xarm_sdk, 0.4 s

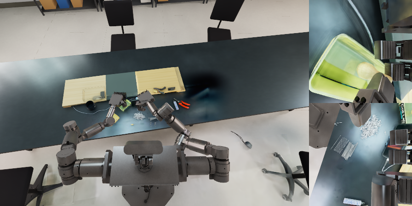R 470 19 228, -18 -4 -98, -98 9 18, 42, tips -59 -64 138, -68 -114 135, -44 -131 133, -5 -90 64. L 611 208 49, 3 -41 -91, 98 18 -5, 0, tips -57 102 104, -55 111 110, -24 109 103, -11 105 33. Camera -94 -28 1317, 47 -3 -88, -2 -100 2
right.set_servo_cartesian([470.1, 18.8, 227.6, 169.7, -3.2, -94.7])
right.set_gripper_position(289)
right.move_thumb(-59.0, -64.4, 137.8)
right.move_index(-68.3, -113.6, 134.7)
right.move_middle(-44.3, -131.2, 133.5)
right.move_ring(-5.5, -89.9, 64.0)
left.set_servo_cartesian([611.0, 208.3, 49.4, -176.8, 24.3, 101.7])
left.set_gripper_position(0)
left.move_thumb(-57.2, 101.7, 104.2)
left.move_index(-55.5, 111.0, 110.3)
left.move_middle(-24.1, 109.5, 103.0)
left.move_ring(-10.8, 104.5, 32.7)

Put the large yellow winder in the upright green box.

right.set_servo_cartesian([468.9, 20.0, 225.0, 169.3, -3.2, -94.6])
right.set_gripper_position(312)
right.move_thumb(-58.9, -64.6, 137.6)
right.move_index(-68.0, -113.0, 134.4)
right.move_middle(-43.9, -130.4, 133.1)
right.move_ring(-5.5, -89.9, 63.9)
left.set_servo_cartesian([610.7, 208.2, 50.5, -176.8, 24.5, 101.7])
left.set_gripper_position(158)
left.move_thumb(-57.1, 97.0, 111.9)
left.move_index(-55.7, 111.9, 110.9)
left.move_middle(-29.6, 129.1, 117.3)
left.move_ring(-11.0, 104.6, 32.2)
